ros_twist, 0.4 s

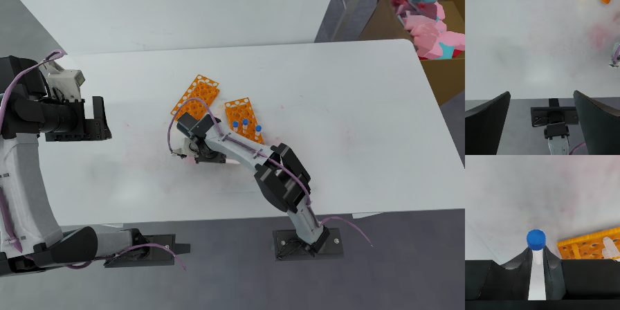R 287 2 60, 5 2 -100, 99 -11 5, 13. L 280 326 315, 48 1 -88, -2 -100 -2, 87. Camera -5 -40 852, 36 0 -93, -4 -100 -2

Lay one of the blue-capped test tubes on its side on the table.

right_twist: {linear: {x: 0.001, y: 0.001, z: -0.033}, angular: {x: -0.19, y: 0.09, z: 0.10}}
right_gripper: {position: 0.000}
left_twist: {linear: {x: 0.000, y: 0.000, z: 0.000}, angular: {x: 0.00, y: 0.00, z: 0.00}}
left_gripper: {position: 0.087}
